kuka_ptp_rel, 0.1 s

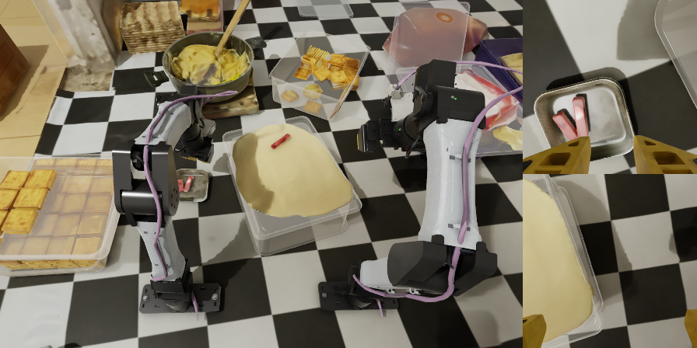R joints -12 77 96 -83 -5 -11, 276 -270 307, 46 0 -89, 1 -100 1, 94. L joints -4 106 87 -63 2 11, 376 202 117, 14 -4 -99, -25 -97 0, 28. Camera -171 39 842, 56 -2 -83, -2 -100 2

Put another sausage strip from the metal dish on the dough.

R: GRIP(94.4)
L: PTP_REL {A1 1.12, A2 0.25, A3 -1.52, A4 1.59, A5 0.14, A6 0.53}
L: GRIP(28.4)
